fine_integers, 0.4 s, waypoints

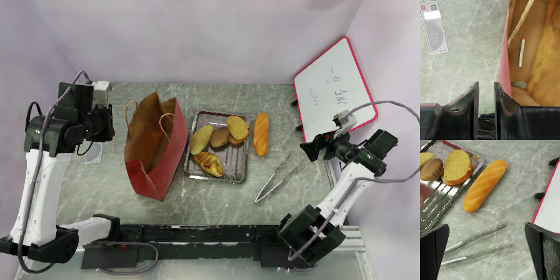R 268 -384 253, 83 43 -36, 45 -89 -1, 84. L 242 269 333, 67 -4 -74, -7 -100 -1, 16. Camera -166 -12 971, 51 -3 -86, -1 -100 3
26770,-38366,25290,-23202,-5438,-15958,8416,24192,26869,33281,29134,-998,11276,1643

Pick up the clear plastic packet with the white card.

26774,-38369,25299,-23190,-5461,-15976,8464,26401,34554,31813,28394,-1093,12837,1592
